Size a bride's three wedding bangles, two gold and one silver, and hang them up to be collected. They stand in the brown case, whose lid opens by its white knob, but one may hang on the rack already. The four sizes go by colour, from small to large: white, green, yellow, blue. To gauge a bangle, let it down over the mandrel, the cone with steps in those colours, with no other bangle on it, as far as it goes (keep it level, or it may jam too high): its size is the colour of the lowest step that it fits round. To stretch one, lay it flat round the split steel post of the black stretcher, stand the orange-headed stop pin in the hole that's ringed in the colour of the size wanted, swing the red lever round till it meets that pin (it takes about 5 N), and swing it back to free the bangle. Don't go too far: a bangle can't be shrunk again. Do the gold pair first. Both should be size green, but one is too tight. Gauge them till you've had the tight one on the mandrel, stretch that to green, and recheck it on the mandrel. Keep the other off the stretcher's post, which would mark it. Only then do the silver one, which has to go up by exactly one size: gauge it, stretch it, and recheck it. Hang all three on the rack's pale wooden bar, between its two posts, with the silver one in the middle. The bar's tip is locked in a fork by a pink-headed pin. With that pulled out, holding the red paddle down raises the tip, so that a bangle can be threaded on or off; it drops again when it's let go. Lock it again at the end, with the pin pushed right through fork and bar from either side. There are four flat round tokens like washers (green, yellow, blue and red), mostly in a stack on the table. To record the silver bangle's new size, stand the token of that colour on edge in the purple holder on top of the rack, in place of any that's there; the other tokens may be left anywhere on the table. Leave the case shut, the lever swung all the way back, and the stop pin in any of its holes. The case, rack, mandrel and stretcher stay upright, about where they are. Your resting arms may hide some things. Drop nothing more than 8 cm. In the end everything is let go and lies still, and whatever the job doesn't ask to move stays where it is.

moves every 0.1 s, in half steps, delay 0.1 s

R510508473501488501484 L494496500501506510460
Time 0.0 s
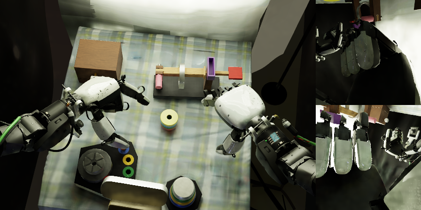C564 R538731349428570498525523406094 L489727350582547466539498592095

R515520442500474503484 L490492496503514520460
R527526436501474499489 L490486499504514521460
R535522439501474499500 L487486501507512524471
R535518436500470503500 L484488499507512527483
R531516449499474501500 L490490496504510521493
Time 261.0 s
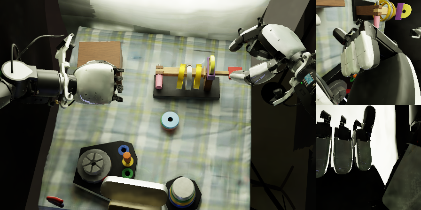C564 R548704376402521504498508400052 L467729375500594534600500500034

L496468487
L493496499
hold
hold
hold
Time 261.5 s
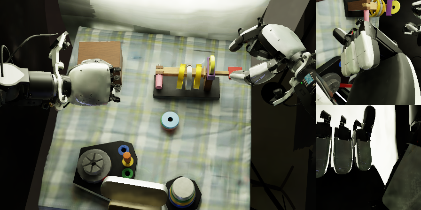C564 R548704376402521504498508400052 L466722372501593536600499500034

hold
hold
hold
hold
hold
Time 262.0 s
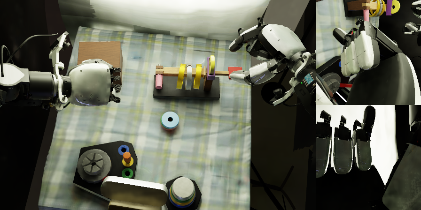C564 R548704376402521504498508400052 L466722372501593536600499500034

hold
hold
hold
hold
hold
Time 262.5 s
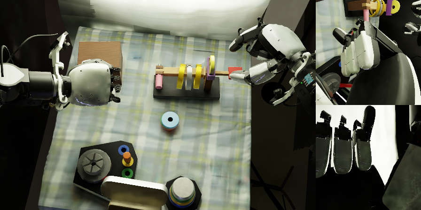C564 R548704376402521504498508400052 L466722372501593536600499500034

done
